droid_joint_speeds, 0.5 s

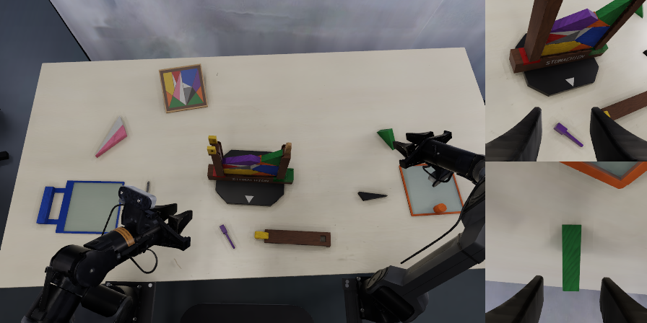R joints -42 121 -62 70 51 52, 391 -443 57, 64 39 -66, -51 86 2, 40. L joints -19 42 -28 -32 39 15, 172 139 219, 53 -55 -64, -46 -83 33, 34. Camera 7 6 907, 37 0 -93, -3 -100 -1

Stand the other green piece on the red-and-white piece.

[0.09, 0.12, -0.05, 0.12, -0.07, -0.07, 0.60, 0.00, 0.00, 0.00, 0.00, 0.00, 0.00, 0.65]
